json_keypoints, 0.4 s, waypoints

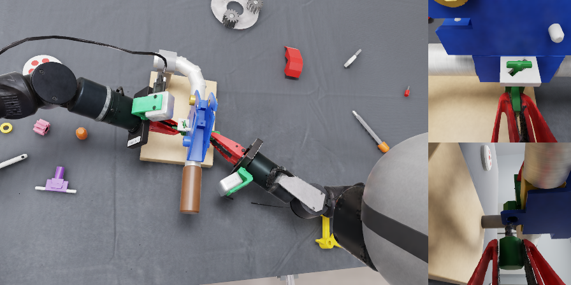R 368 21 89, 64 77 -7, 10 1 100, 18. L 382 115 107, -12 -86 -50, -99 14 -1, 6. Camera 153 198 700, 31 -25 -92, -10 -97 24
{"right": {"points": [292.1, -71.0, 97.0, 366.5, 21.3, 70.4, 370.1, 21.5, 107.8]}, "left": {"points": [396.1, 218.0, 166.7, 369.1, 116.6, 107.2, 394.6, 112.9, 107.4]}}

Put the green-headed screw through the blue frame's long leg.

{"right": {"points": [286.9, -74.3, 99.8, 360.2, 19.7, 82.8, 362.2, 19.6, 102.7]}, "left": {"points": [395.3, 219.9, 164.8, 371.9, 117.9, 105.2, 391.7, 115.2, 105.4]}}
